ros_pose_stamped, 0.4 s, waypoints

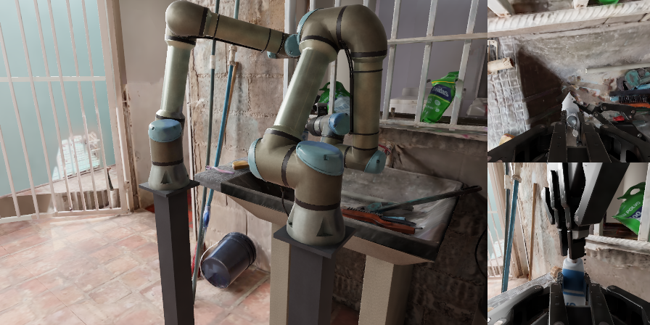R 496 4 175, 62 76 -21, 76 -64 -5, 30. L 503 11 226, 0 -4 -100, -14 -99 4, 17. Camera -718 -634 415, 75 60 -28, 62 -78 0
right_pose: {position: {x: 0.4961, y: 0.0042, z: 0.1749}, orientation: {x: -0.710, y: -0.313, z: -0.563, w: 0.284}}
right_gripper: {position: 0.0299}
left_pose: {position: {x: 0.5028, y: 0.0111, z: 0.2260}, orientation: {x: 0.997, y: -0.070, z: 0.000, w: 0.021}}
left_gripper: {position: 0.0167}

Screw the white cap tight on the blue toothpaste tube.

right_pose: {position: {x: 0.4959, y: 0.0044, z: 0.1750}, orientation: {x: -0.710, y: -0.313, z: -0.563, w: 0.284}}
right_gripper: {position: 0.0000}
left_pose: {position: {x: 0.5022, y: 0.0113, z: 0.2249}, orientation: {x: 0.958, y: -0.286, z: 0.003, w: 0.019}}
left_gripper: {position: 0.0000}
